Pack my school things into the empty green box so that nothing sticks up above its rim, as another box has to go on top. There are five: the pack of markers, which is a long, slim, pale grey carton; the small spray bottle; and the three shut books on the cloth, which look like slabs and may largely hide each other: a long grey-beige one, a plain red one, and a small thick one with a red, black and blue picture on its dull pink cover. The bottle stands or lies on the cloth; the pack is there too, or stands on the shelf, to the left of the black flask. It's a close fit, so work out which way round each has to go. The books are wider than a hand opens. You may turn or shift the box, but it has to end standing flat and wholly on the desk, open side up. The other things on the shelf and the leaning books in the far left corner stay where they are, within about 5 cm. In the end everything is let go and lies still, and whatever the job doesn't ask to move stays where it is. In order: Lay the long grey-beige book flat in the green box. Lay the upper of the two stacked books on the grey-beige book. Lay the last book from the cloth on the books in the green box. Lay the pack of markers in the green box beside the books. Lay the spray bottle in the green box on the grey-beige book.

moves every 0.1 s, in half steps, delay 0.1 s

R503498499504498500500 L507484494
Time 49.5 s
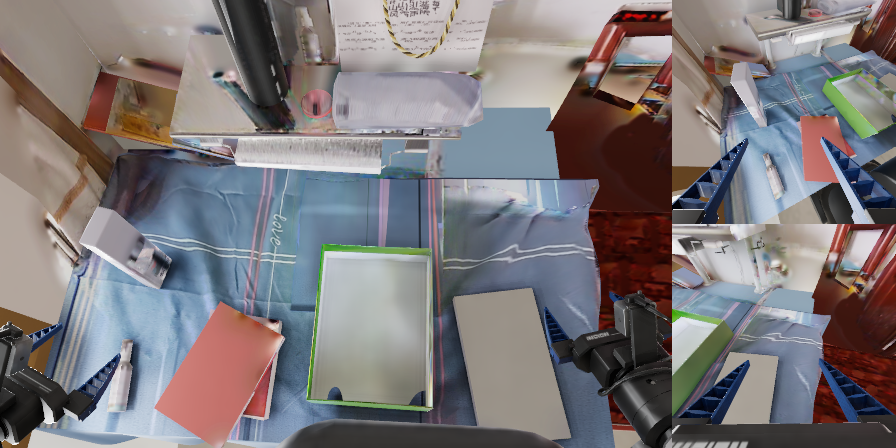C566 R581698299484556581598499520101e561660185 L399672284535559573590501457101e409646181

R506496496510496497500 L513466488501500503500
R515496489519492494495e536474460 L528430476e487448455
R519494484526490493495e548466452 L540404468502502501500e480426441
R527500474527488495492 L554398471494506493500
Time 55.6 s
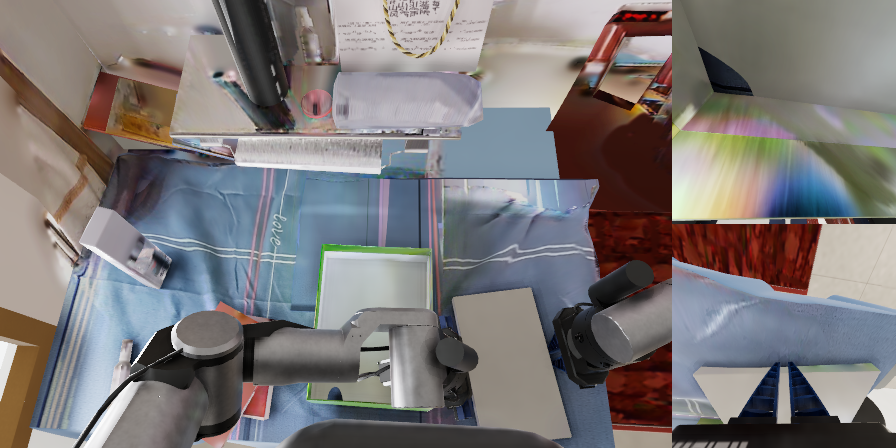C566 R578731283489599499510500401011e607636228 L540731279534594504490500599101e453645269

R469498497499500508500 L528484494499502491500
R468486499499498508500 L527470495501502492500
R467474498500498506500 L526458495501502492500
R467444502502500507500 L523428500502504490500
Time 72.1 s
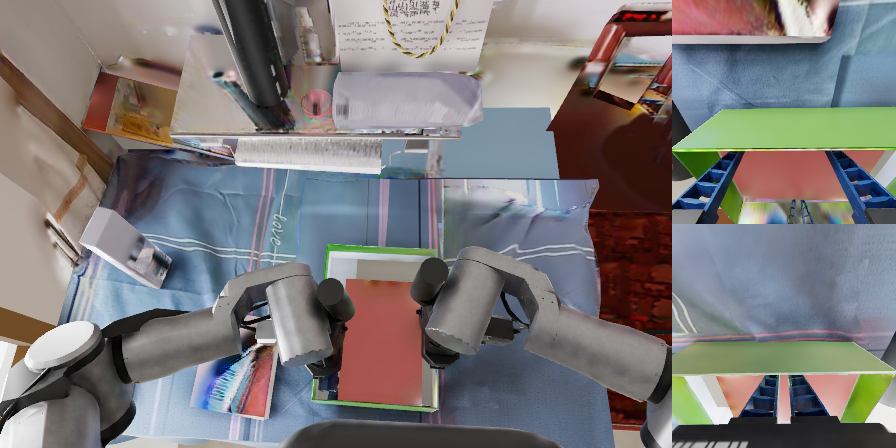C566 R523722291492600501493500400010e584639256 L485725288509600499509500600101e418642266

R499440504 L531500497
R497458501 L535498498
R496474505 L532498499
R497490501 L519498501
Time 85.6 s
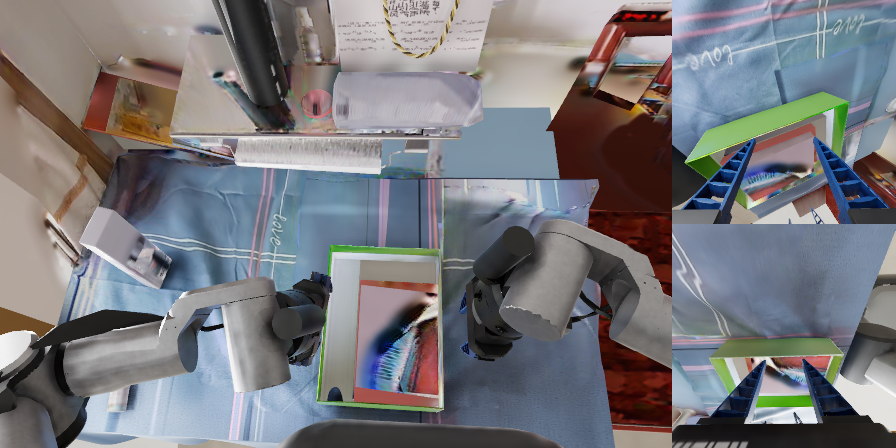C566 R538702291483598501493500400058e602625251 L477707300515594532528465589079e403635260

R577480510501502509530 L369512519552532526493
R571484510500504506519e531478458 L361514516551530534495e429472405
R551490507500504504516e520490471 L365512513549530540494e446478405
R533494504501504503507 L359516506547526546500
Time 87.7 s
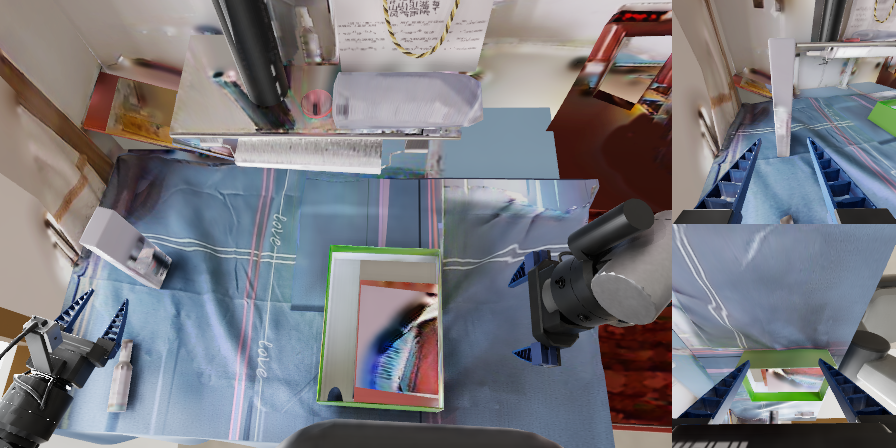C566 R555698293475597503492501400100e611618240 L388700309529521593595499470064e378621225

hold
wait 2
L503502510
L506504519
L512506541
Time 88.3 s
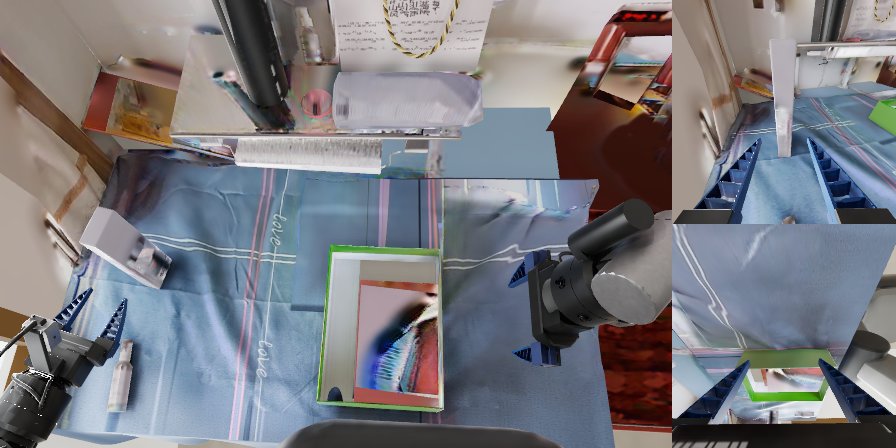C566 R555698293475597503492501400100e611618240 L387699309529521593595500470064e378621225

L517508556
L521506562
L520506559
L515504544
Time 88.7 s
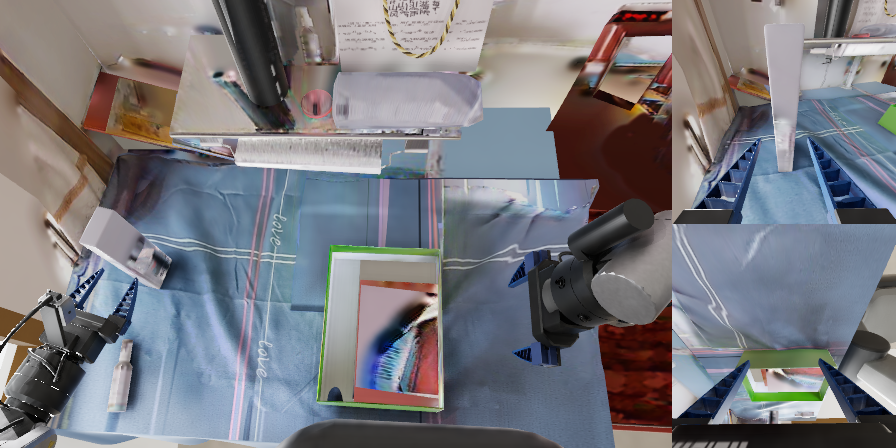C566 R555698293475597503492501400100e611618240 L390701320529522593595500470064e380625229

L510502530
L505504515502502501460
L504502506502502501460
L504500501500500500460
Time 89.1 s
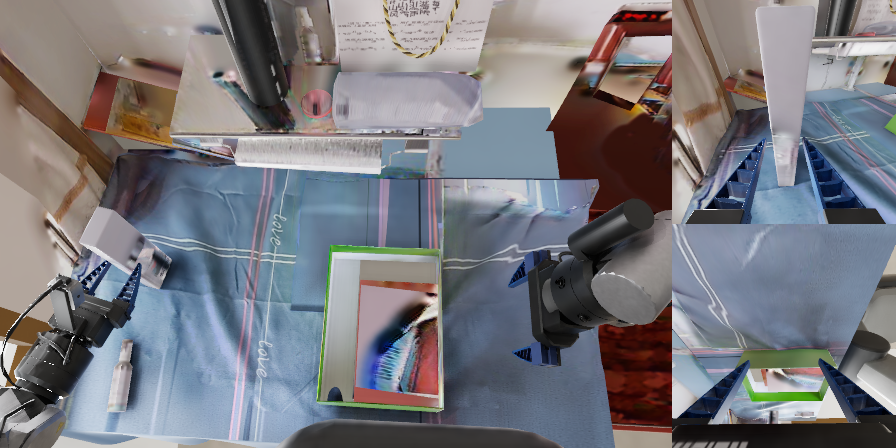C566 R555698293475597503492501400100e611618240 L392702325530521593595500470041e381627232

L504500501501500498468
L502500501501500498468
L502500501500500500468
hold
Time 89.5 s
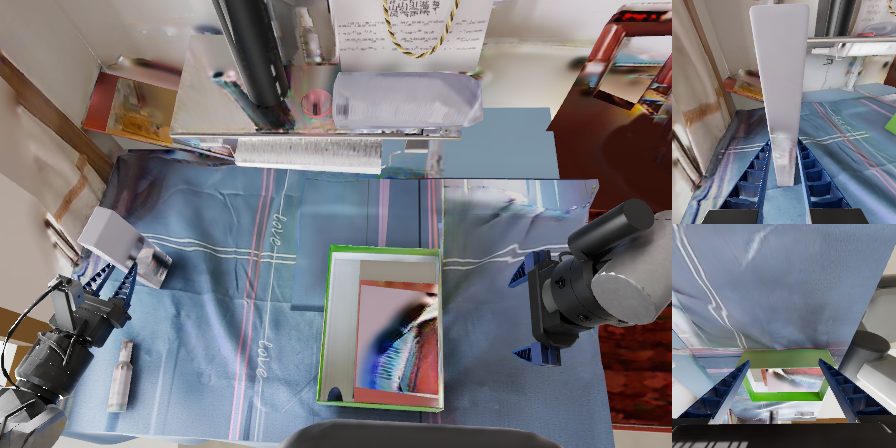C566 R555698293475597503492501400100e611618240 L392702325530521593595500469032e382627232

hold
hold
hold
L500488500
L500476500
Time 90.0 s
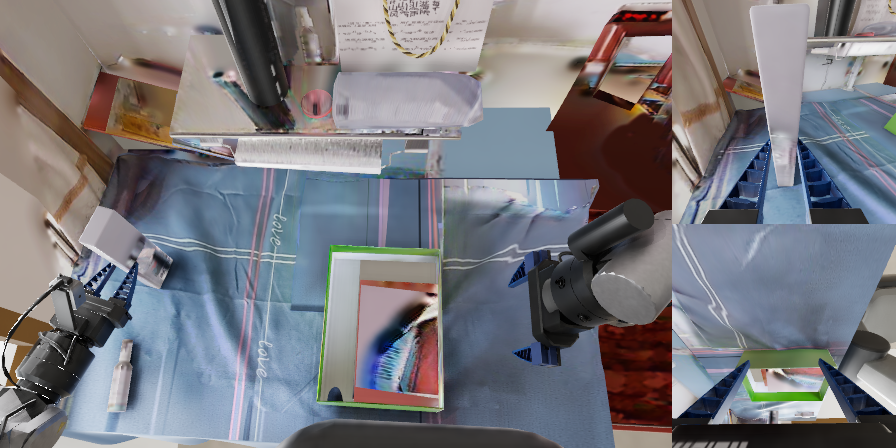C566 R555698293475597503492501400100e611618240 L392702325530521593595500469032e381626232

L501452503501496498490
L505438504501492498490
L535452515498478493490
L562474523495464490490
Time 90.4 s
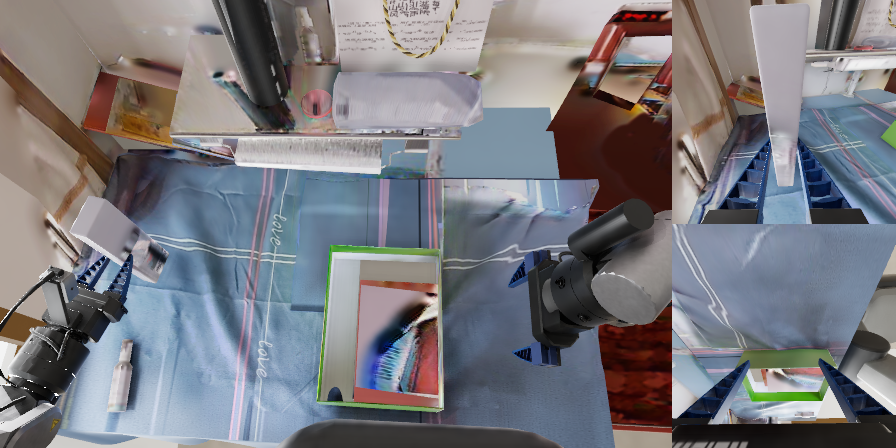C566 R555698293475597503492501400100e611618240 L394693326525521595597499475032e378619230

L592486516486470491490
L599490510481480495490
L606490502477490500490e505514504
L611490500473496505490e509514523
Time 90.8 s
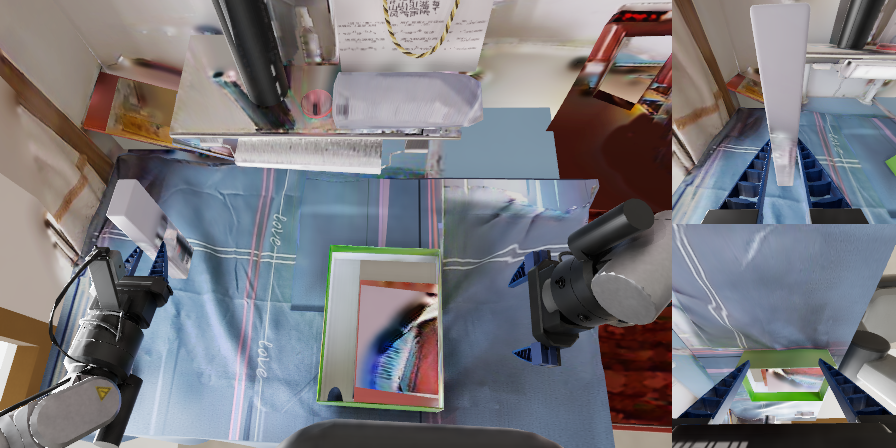C566 R555698293475597503492501400100e611618240 L411691329506532595600497494032e378618229

L614492494467500507490
L614490492464504510490
L612490487462508511490
L613490483459510512490
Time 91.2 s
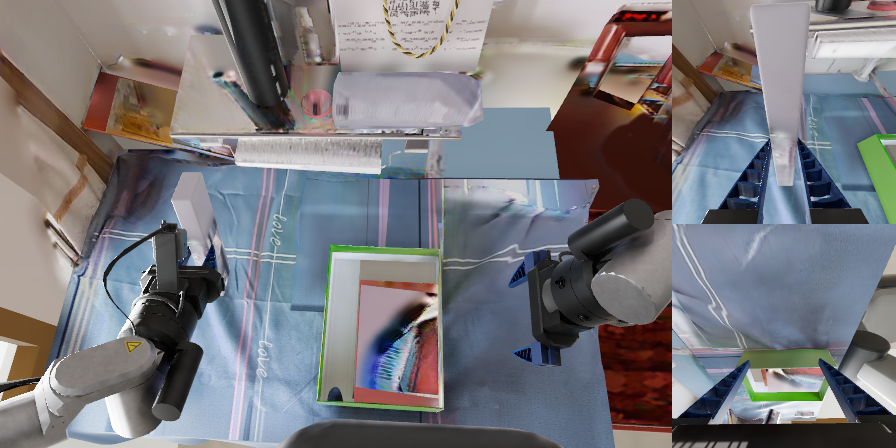C566 R555698293475597503492501400100e611618240 L432692326502557582600504495032e381620240

L614492477452508514490
L617490474448508512490
L620492466441506510490e609524614
L618494459434502509490e630520609
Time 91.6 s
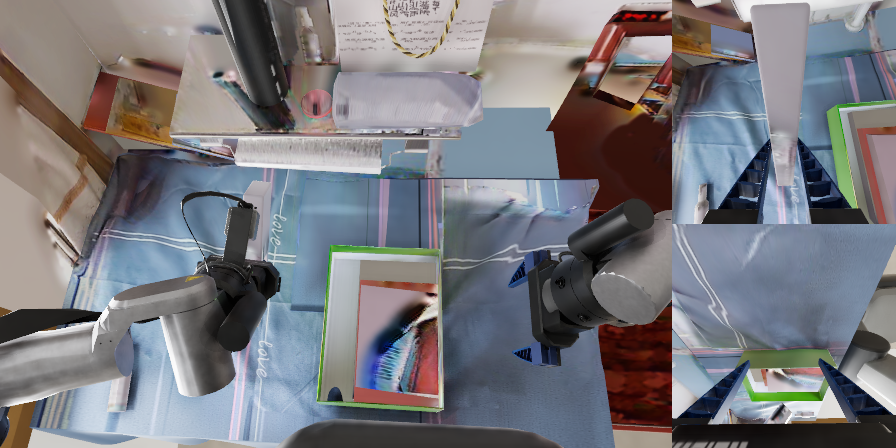C566 R555698293475597503492501400100e611618240 L454693318498584554599510487032e395623261

L617500450432498504490
L609506443431492502490
L594514439437488497490
L585516440445486494490e589492532
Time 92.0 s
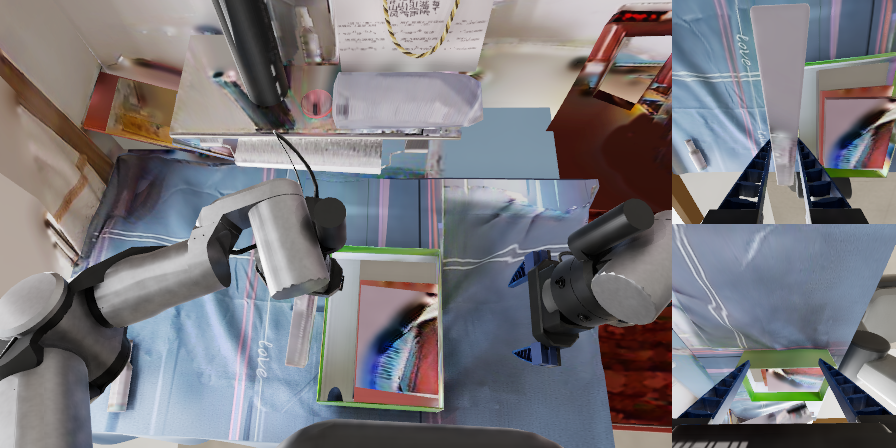C566 R555698293475597503492501400100e611618240 L477695306494600505599506486032e420626278

L556514455462488494490e554484521
L533508476479492498490
L512504490489496500490
L506500496
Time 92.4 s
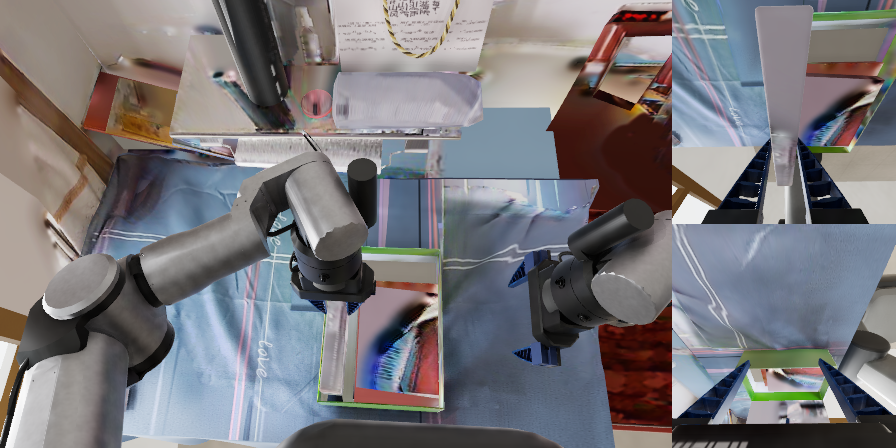C566 R555698293475597503492501400100e611618240 L487697298498598480600500492032e432626282

hold
hold
hold
L502510501500498500490
L506520502
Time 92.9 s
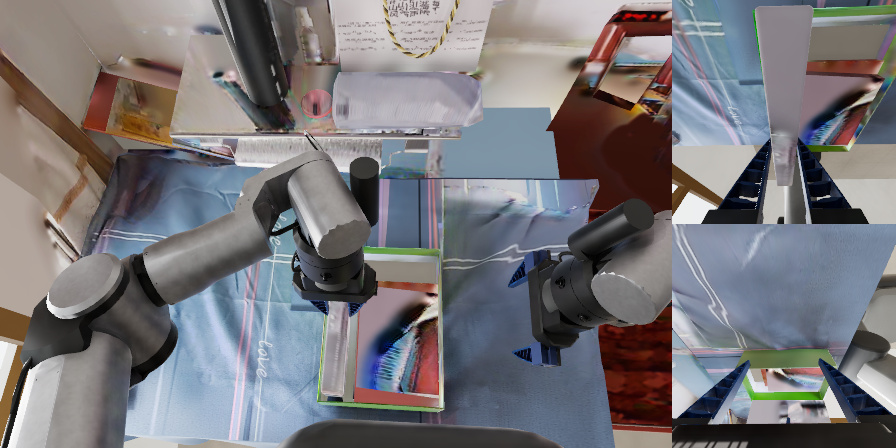C566 R555698293475597503492501400100e611618240 L488698297498598479600500493032e433626282

L504542501
L501560498e506512496
L497568497e508516495
L497566497
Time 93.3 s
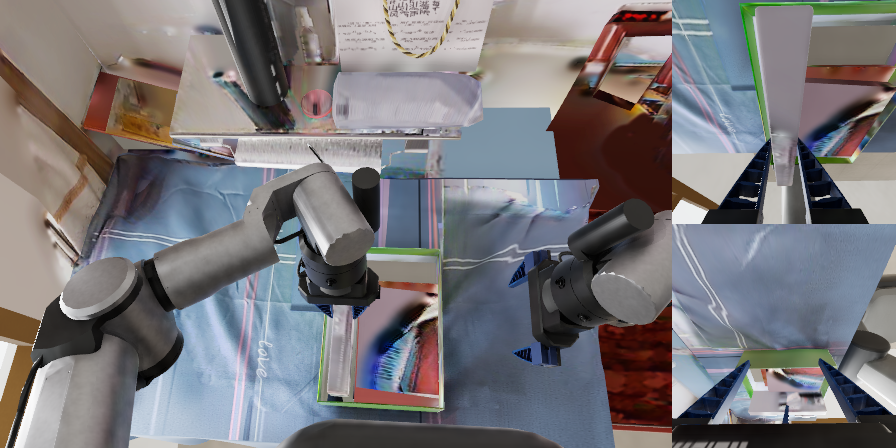C566 R555698293475597503492501400100e611618240 L488707298499598480600500493032e435628281

L499558497
L497550497
L498534499
L499524497
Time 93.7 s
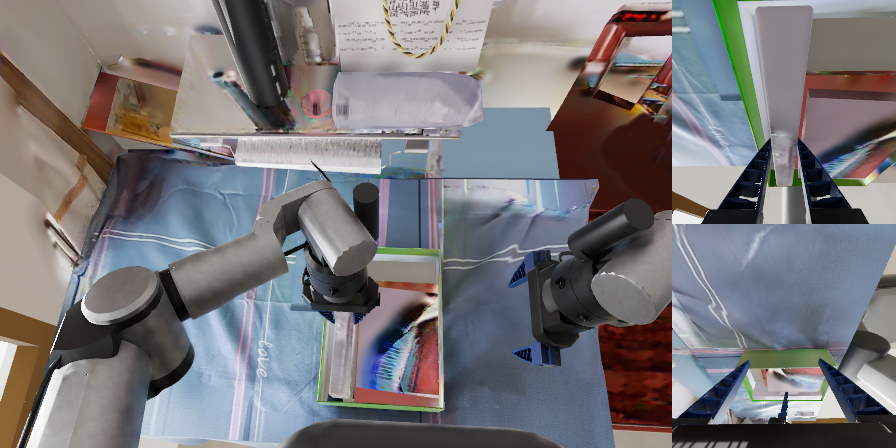C566 R555698293475597503492501400100e611618240 L488717298498598479600500493032e437632279

L499514497500498500514
L501508498500498500505
L501504496
L503504497
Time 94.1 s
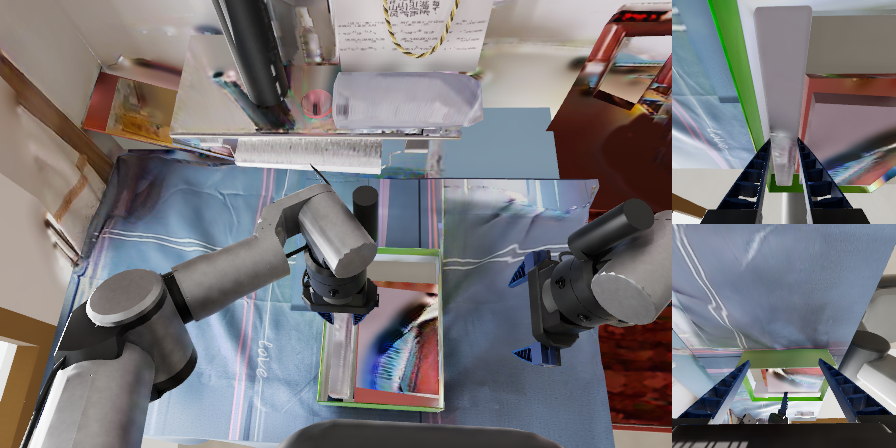C566 R555698293475597503492501400100e611618240 L488719298498598480600501494033e438633279

L503504497
L503504497
L503504497
L503504497
L503504497
L503504497
L503504497
L503504497
L503504497
L501492496
L501478496
L493446497
L480420501500502500500
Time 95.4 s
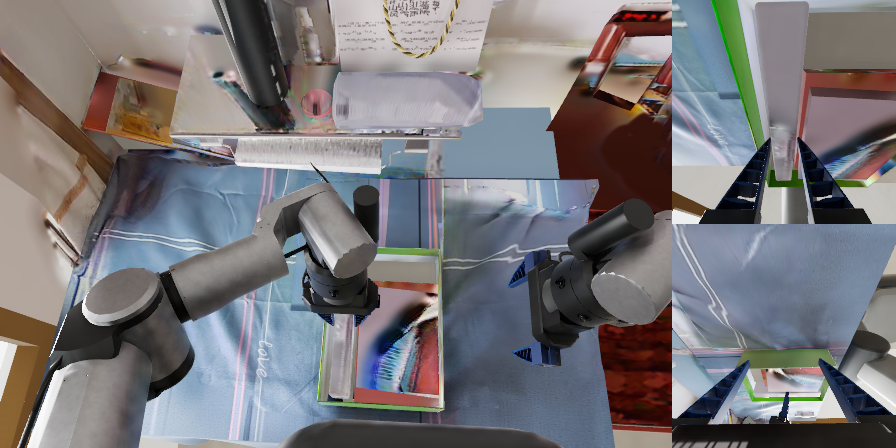C566 R555698293475597503492501400100e611618240 L488715297498598479600501494035e436632279

L430448505497502501500
L383488505494502500500
L354512500491500501507
L360514496491498501507
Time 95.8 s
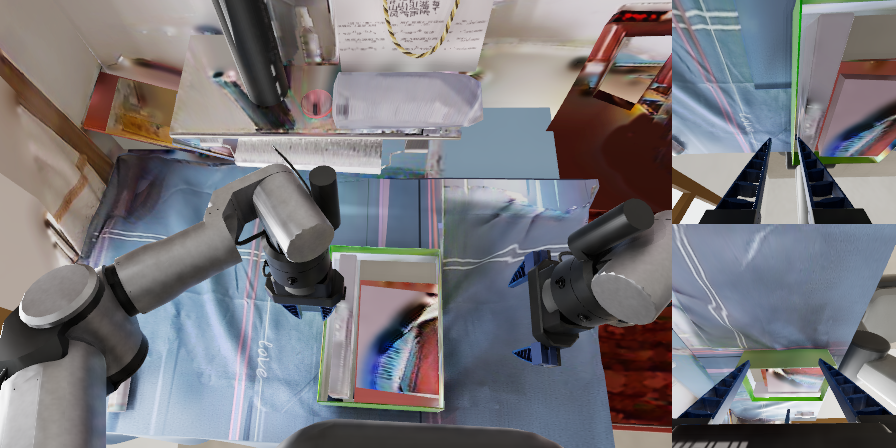C566 R555698293475597503492501400100e611618240 L472707298498597476600500491037e422627278

L363514495493498502507
L362516492
L362516490497498501505
L361514488
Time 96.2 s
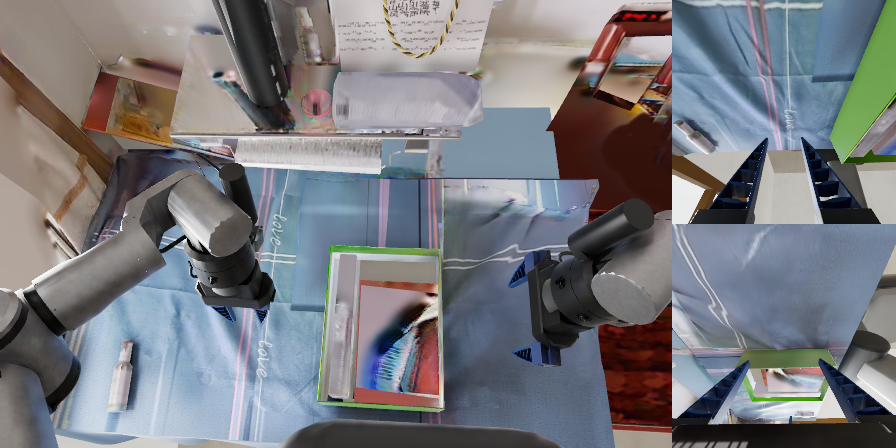C566 R555698293475597503492501400100e611618240 L443710297498596473600500491045e406624271

L362514486502498501500
L359514483
L360512479504498501500
L362510480506498500500e450488440
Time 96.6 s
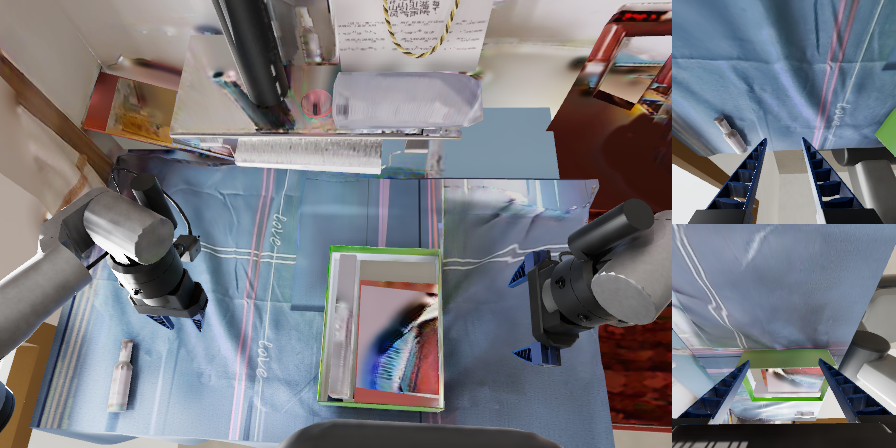C566 R555698293475597503492501400100e611618240 L416712295498597474599499490048e393619261

L369510478506498500500e459492444
L376510478506498502500
L412506484
L445504488502498501500
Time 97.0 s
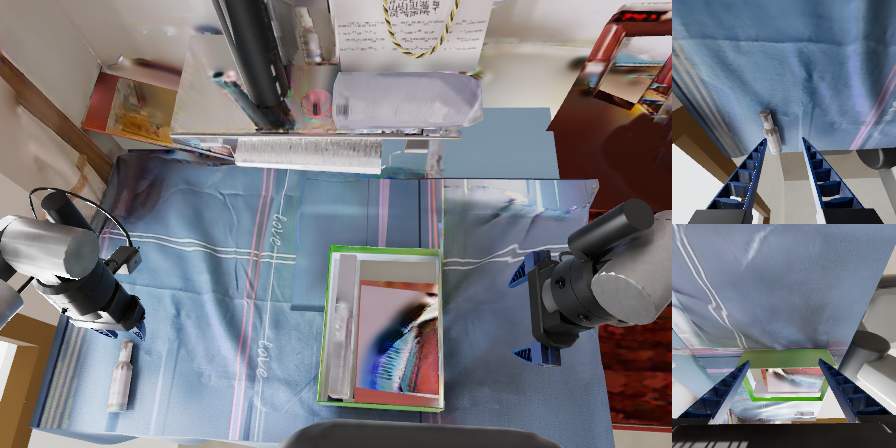C566 R555698293475597503492501400100e611618240 L391714292498598479599500489048e385617252

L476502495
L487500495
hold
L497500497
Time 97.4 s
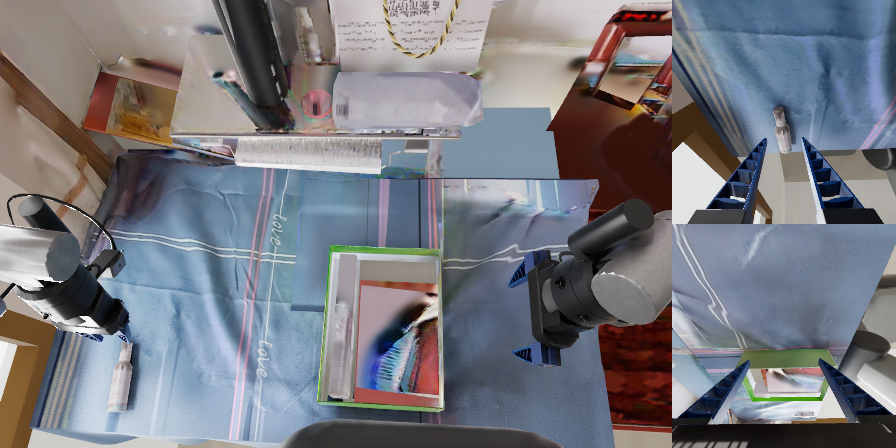C566 R555698293475597503492501400100e611618240 L386714291498598479599500490048e384616250

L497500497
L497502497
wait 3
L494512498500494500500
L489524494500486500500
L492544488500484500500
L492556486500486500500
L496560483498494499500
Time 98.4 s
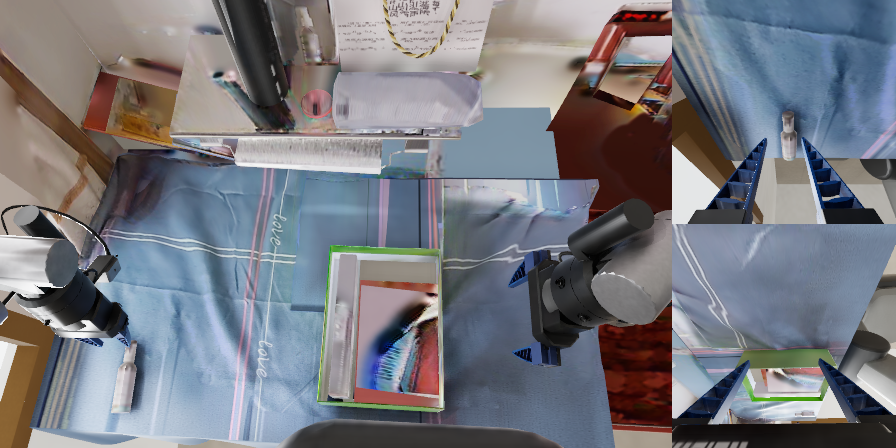C566 R555698293475597503492501400100e611618240 L384720290500598480600500498048e385619250

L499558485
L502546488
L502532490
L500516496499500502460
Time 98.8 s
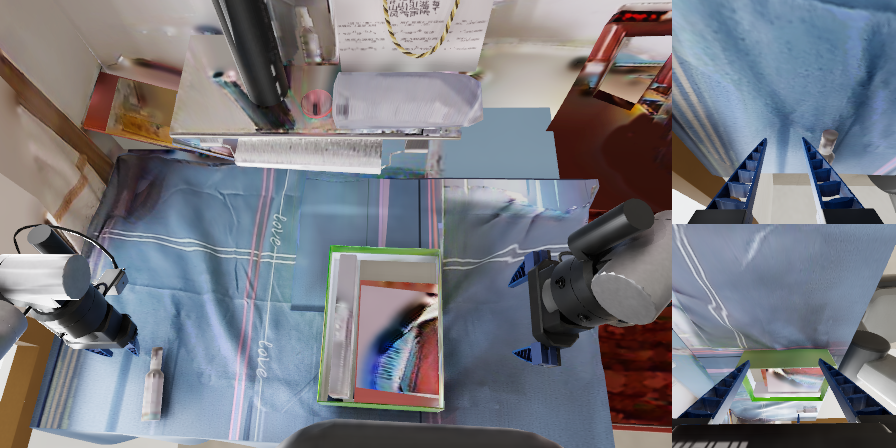C566 R555698293475597503492501400100e611618240 L383730288500598480600500500048e387625250

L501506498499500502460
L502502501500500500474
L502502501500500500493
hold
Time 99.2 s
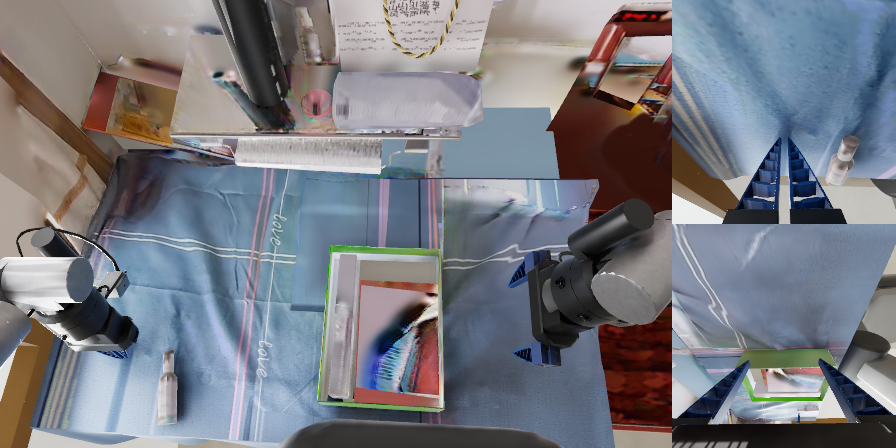C566 R555698293475597503492501400100e611618240 L383731287500598479600500500007e388626251

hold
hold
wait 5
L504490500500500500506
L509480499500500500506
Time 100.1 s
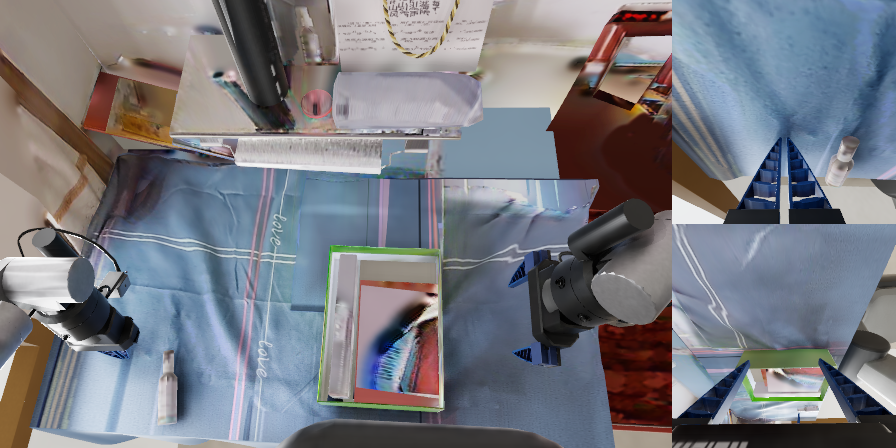C566 R555698293475597503492501400100e611618240 L384731287500598479600500500007e388625250

L518456498500498500521
L529440498500494500518
L549450495501494498521
L564466490500492500513
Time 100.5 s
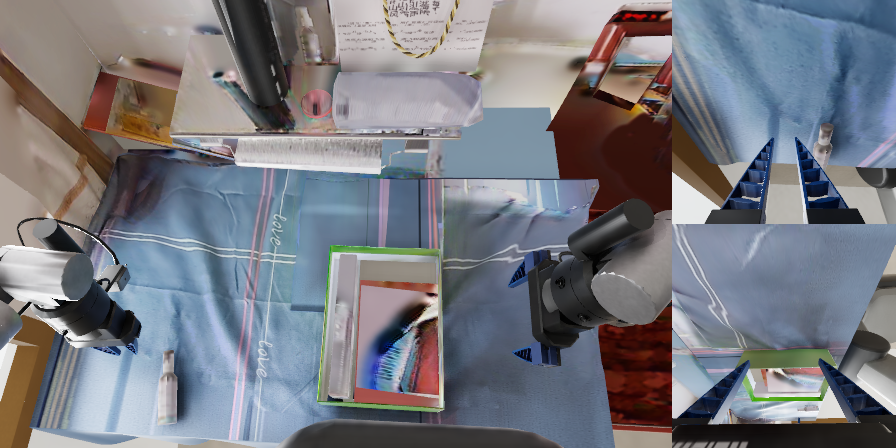C566 R555698293475597503492501400100e611618240 L389723288500598480600500504031e385620249

L570486486498492499513
L565496486498494499507
L547500488498496499506
L533500493e502514494
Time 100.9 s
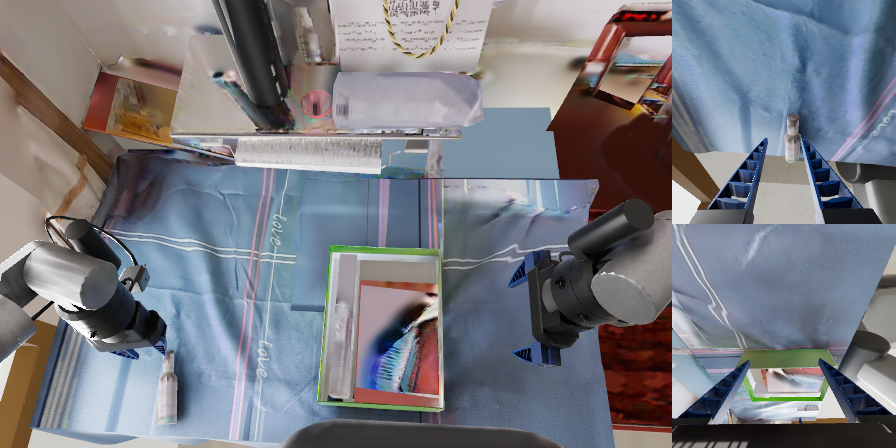C566 R555698293475597503492501400100e611618240 L402720285502598479599500510047e384619248

L511500498e500512494
L506502496
hold
hold
